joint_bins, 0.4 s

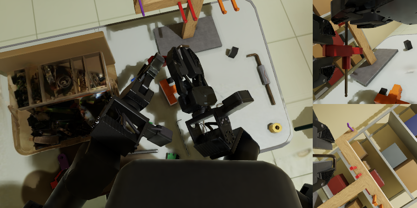R joints 21 -25 34 -131 -33 -16 -34, 413 -98 209, 100 9 1, 8 -81 -58, 22. L joints -1 29 -38 -136 -92 -4 -51, 412 -26 178, 76 -51 -42, -6 58 -81, 24. Camera 156 24 780, 23 -5 -97, -23 -97 0

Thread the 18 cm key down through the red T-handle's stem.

131 124 124 132 123 122 134 142 128 128 128 128 128 128 128 0
